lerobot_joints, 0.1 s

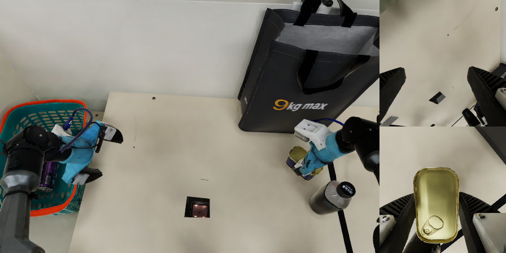R joints -5 105 -80 11 64 -54, 380 -275 214, 10 15 -98, 70 -71 -4, 56. L joints 18 87 -67 -28 66 -27, 332 291 283, 31 -35 -88, 76 -47 45, 91. Camera 46 59 974, 50 2 -87, 6 -100 2
{"right_j1.pos": -5.0, "right_j2.pos": 104.9, "right_j3.pos": -80.1, "right_j4.pos": 11.0, "right_j5.pos": 64.4, "right_j6.pos": -53.6, "right_grip.pos": 60, "left_j1.pos": 17.7, "left_j2.pos": 87.2, "left_j3.pos": -66.8, "left_j4.pos": -28.2, "left_j5.pos": 66.4, "left_j6.pos": -27.1, "left_grip.pos": 99}

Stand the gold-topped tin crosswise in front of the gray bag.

{"right_j1.pos": -2.4, "right_j2.pos": 102.8, "right_j3.pos": -78.7, "right_j4.pos": 12.7, "right_j5.pos": 65.0, "right_j6.pos": -59.9, "right_grip.pos": 16, "left_j1.pos": 15.8, "left_j2.pos": 86.0, "left_j3.pos": -63.8, "left_j4.pos": -33.6, "left_j5.pos": 66.4, "left_j6.pos": -33.0, "left_grip.pos": 100}
